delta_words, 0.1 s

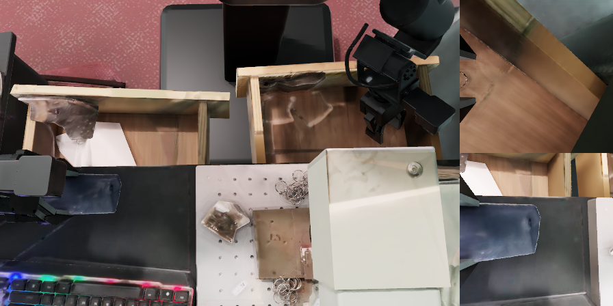R -255 661 62, 39 92 -3, -4 -2 -100, 55. L 321 851 210, 29 89 -35, -78 1 -63, 42. Camera 694, 0 98 19, 100 0 0

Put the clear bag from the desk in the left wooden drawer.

R right 58 up 7 away 40 cw 7 tipright 2 close 41 L left 4 up 48 away 13 tipaway 0 open 1
